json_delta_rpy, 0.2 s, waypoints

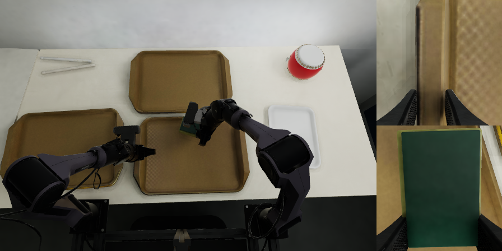R 314 -74 70, 6 24 -97, 97 -25 0, 57. L 221 165 38, 26 -7 -96, 7 -99 10, 27. Camera -12 -13 942, 36 -1 -93, 3 -100 2

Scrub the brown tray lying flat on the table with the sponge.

{"right": {"position": {"x": 7.8, "y": 70.3, "z": 0.0}, "rotation": {"roll": -0.6, "pitch": 0.1, "yaw": 10.0}, "grip": 0.15}, "left": {"position": {"x": 0.0, "y": 0.0, "z": -2.0}, "rotation": {"roll": 0.7, "pitch": 0.0, "yaw": -0.1}, "grip": 0.00}}
